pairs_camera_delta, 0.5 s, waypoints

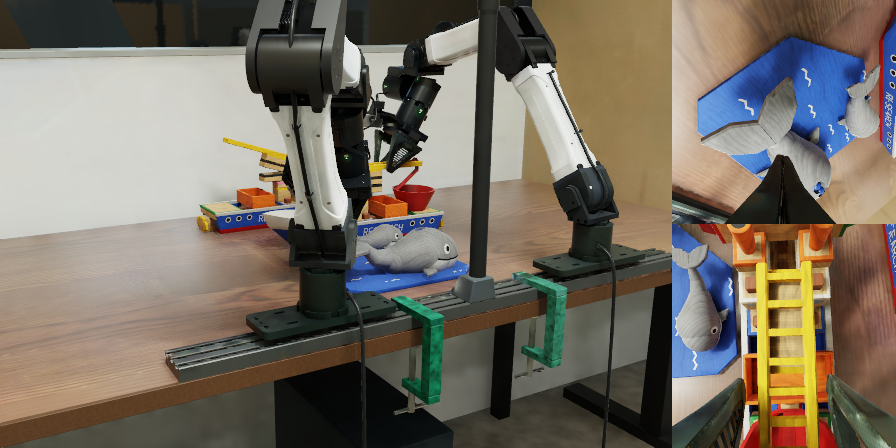R 101 -121 1439, -45 89 0, -43 -22 88, 51. L 26 -17 1132, 8 78 62, 0 -62 78, 0. Camera 379, 0 -97 -24

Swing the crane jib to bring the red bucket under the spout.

R: position x=+0 y=+1 z=+0 rotation rx=+0.1 ry=+0.0 rz=-0.2 grip=-11 | L: position x=+0 y=+0 z=+0 rotation rx=+0.1 ry=+0.0 rz=+0.0
